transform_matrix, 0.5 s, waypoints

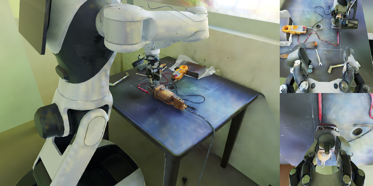R 352 -16 90, 6 -2 -100, 99 13 6, 39. L 398 214 232, 8 -88 -46, -100 -9 0, 85. Camera -336 -725 649, 53 65 -55, 77 -64 0
right matrix: -0.133 0.989 0.061 0.352 0.991 0.135 -0.025 -0.016 -0.033 0.057 -0.998 0.090; gripper: 0.039
left matrix: 0.045 -0.996 0.078 0.398 -0.462 -0.090 -0.882 0.214 0.886 0.004 -0.464 0.232; gripper: 0.085

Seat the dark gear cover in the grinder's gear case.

right matrix: -0.134 0.989 0.058 0.352 0.990 0.135 -0.026 -0.015 -0.034 0.054 -0.998 0.078; gripper: 0.000
left matrix: 0.045 -0.996 0.078 0.398 -0.462 -0.090 -0.882 0.214 0.886 0.003 -0.464 0.232; gripper: 0.086
